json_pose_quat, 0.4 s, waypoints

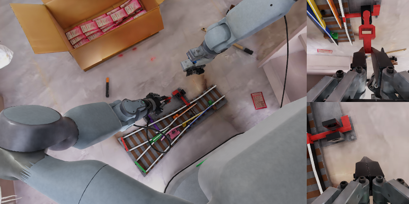R 383 -145 104, 4 25 -97, 99 -15 0, 0. L 326 8 162, 0 -71 -71, 100 -2 2, 10. Camera 151 199 1089, 21 -14 -97, -55 -84 0
{"right": {"position": [0.383, -0.145, 0.104], "rotation": [0.084, -0.752, -0.647, -0.099], "gripper": 0.000}, "left": {"position": [0.326, 0.008, 0.162], "rotation": [0.273, 0.661, 0.646, -0.267], "gripper": 0.010}}

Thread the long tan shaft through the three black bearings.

{"left": {"position": [0.329, -0.038, 0.147], "rotation": [0.331, 0.622, 0.638, -0.310], "gripper": 0.000}}
